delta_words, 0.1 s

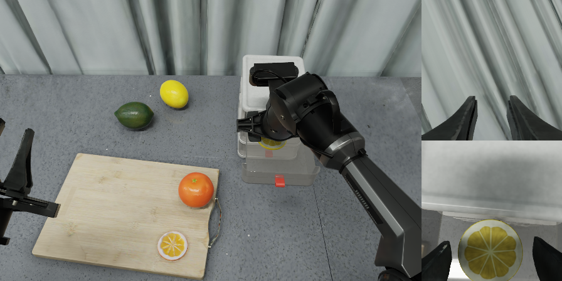R 121 521 436, 2 88 47, 100 -5 5, 63. L -221 306 252, 24 -39 89, 92 38 -8, 23. Camera 653, 0 78 62, 100 0 0

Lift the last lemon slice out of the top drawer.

R left 1 down 7 away 1 tipaway 0 open 1 L right 0 tipaway 0 open 2
